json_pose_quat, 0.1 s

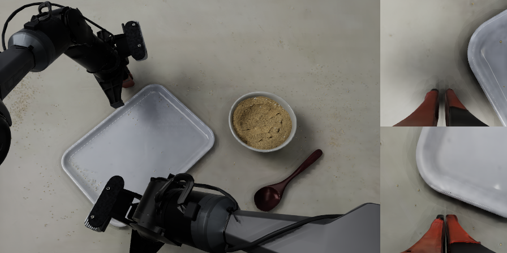R 163 74 13, 7 16 -98, 91 -42 -1, 2. L 468 125 13, 16 -30 -94, -97 -21 -10, 3. Camera 64 9 642, 42 -2 -91, -4 -100 0
{"right": {"position": [0.163, 0.074, 0.013], "rotation": [0.050, -0.839, -0.537, -0.072], "gripper": 0.002}, "left": {"position": [0.468, 0.125, 0.013], "rotation": [0.067, 0.760, -0.626, 0.161], "gripper": 0.003}}

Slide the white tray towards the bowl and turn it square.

{"right": {"position": [0.167, 0.077, 0.013], "rotation": [0.049, -0.836, -0.541, -0.074]}, "left": {"position": [0.459, 0.119, 0.009], "rotation": [0.077, 0.757, -0.631, 0.150]}}
